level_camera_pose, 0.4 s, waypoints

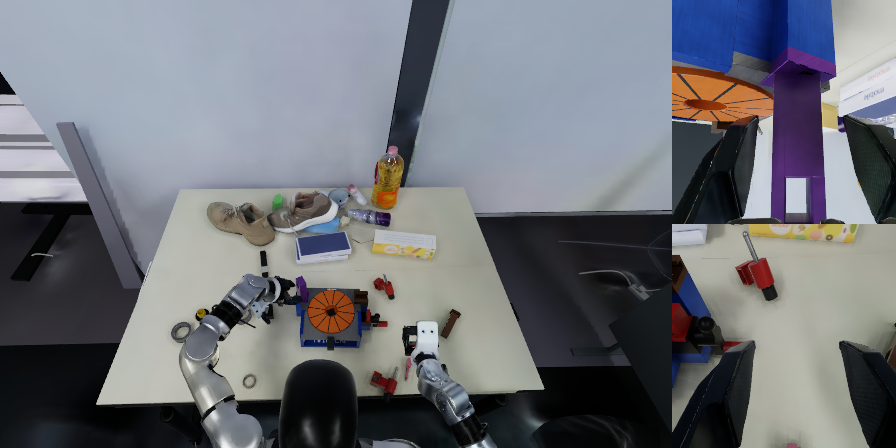R 235 859 384, -3 45 89, 100 0 3, 47. L -86 863 492, 59 73 34, -51 1 86, 49. Camera 987, 2 75 66, 100 -3 0
R559715346497545589600500503047 L478716373559573534449501586049

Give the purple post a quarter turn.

R559715346497545589600500503048 L477710370560573534449501586048
